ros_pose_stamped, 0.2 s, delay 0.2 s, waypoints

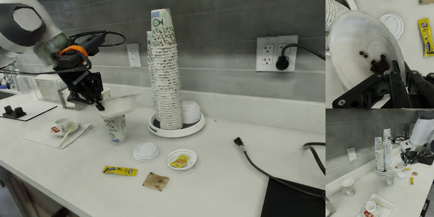R 507 35 194, 36 -19 -91, -91 -27 -31, 10. Camera 204 -512 417, 66 64 -39, 65 -75 -12
pose: {position: {x: 0.5069, y: 0.0354, z: 0.1943}, orientation: {x: -0.770, y: 0.602, z: -0.208, w: 0.037}}
gripper: {position: 0.0095}

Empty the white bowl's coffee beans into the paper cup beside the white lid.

pose: {position: {x: 0.5071, y: 0.0365, z: 0.2016}, orientation: {x: -0.795, y: 0.566, z: -0.212, w: 0.037}}
gripper: {position: 0.0084}
